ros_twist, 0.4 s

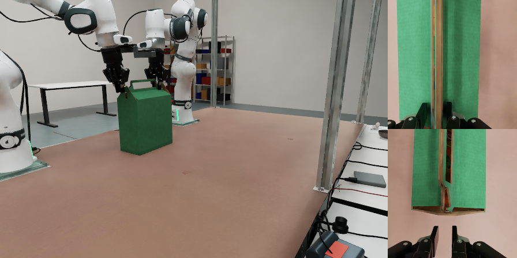R 207 -161 286, 0 20 -98, 100 4 1, 21. L 202 66 279, 2 -4 -100, -100 -4 -2, 30. Camera 1120 -907 397, -57 79 -24, 81 58 0

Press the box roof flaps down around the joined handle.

right_twist: {linear: {x: 0.001, y: 0.000, z: 0.001}, angular: {x: 0.00, y: 0.00, z: 0.00}}
right_gripper: {position: 0.022}
left_twist: {linear: {x: 0.001, y: 0.001, z: -0.001}, angular: {x: 0.00, y: 0.00, z: 0.00}}
left_gripper: {position: 0.027}
